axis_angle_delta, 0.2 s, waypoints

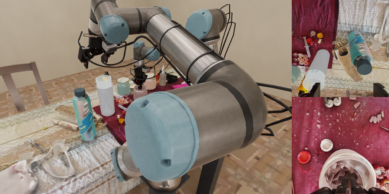R 576 -88 102, 0 0 -100, -2 100 0, 9. L 371 314 425, 47 -1 -88, -3 100 -2, 87. Camera -324 626 688, 66 -56 -50, -65 -76 0

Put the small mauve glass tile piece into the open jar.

right position: -0.1 0.1 -0.6; rotation: 0.05 0.94 -0.33 0.2; gripper: 0.0
